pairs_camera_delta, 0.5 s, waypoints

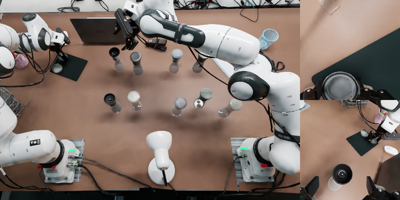R -162 -299 922, -65 34 68, -45 -89 1, 89. L -574 -287 1193, 3 32 95, 65 72 -26, 64. Camera 1044, -2 -32 -95

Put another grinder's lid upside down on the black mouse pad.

R: position x=+0 y=+1 z=-1 rotation rx=-0.1 ry=+0.0 rz=+0.0 | L: position x=+2 y=-2 z=+3 rotation rx=+0.2 ry=-0.1 rz=-0.1 grip=-40
